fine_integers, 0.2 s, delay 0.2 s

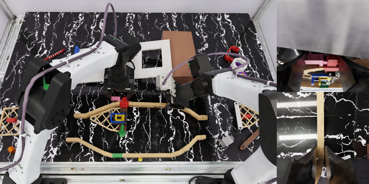R 291 -132 21, 2 71 -71, 100 -3 -1, 13. L 326 51 14, -1 0 -100, -2 -100 0, 59. Camera -10 -11 724, 45 -1 -89, 0 -100 1
29062,-13177,2130,-17897,-17328,-7365,1322,32621,5077,1376,31404,-346,-180,5915

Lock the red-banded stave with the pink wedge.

29062,-13177,2130,-17897,-17328,-7365,3004,32662,5039,1473,31391,-448,-163,7634
